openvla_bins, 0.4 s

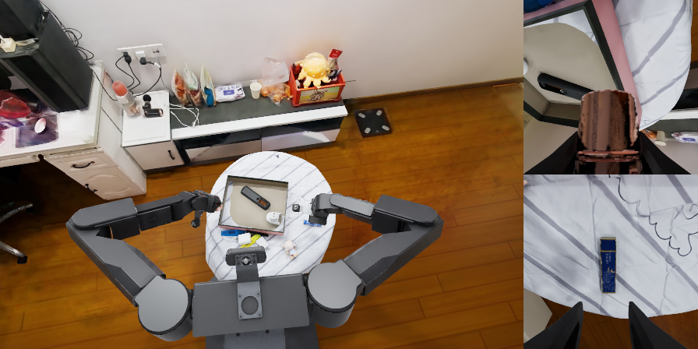R 225 183 1170, 0 43 90, 15 -89 43, 37. L -197 115 1166, 42 11 90, -86 -26 43, 46. Camera 1238, -1 -43 -90

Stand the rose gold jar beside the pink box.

128 128 128 128 128 128 94 112 109 137 165 149 183 3
